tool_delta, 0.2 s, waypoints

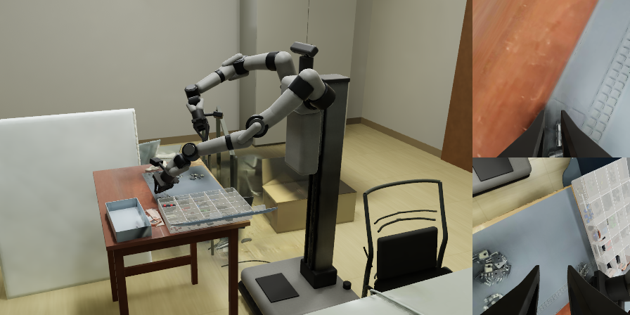R -140 623 1947, 28 82 -49, -7 -49 -87, 24. L -333 794 1762, -51 80 32, 66 12 74, 14. Camera 823, 0 34 94, 100 0 0

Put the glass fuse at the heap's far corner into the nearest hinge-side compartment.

R499500499500499501500 L485502504499501500501
